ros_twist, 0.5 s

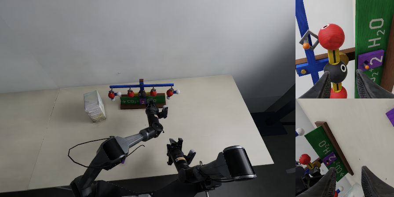R 188 -153 112, 85 13 -51, -52 40 -75, 33. L 436 -60 162, 95 6 -30, -31 4 -95, 33. Camera -87 -25 983, 56 -3 -83, -9 -100 -3

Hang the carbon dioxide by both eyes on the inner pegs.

right_twist: {linear: {x: 0.000, y: 0.000, z: 0.000}, angular: {x: 0.00, y: 0.00, z: 0.00}}
right_gripper: {position: 0.033}
left_twist: {linear: {x: -0.027, y: 0.001, z: 0.002}, angular: {x: 0.00, y: 0.00, z: 0.00}}
left_gripper: {position: 0.034}
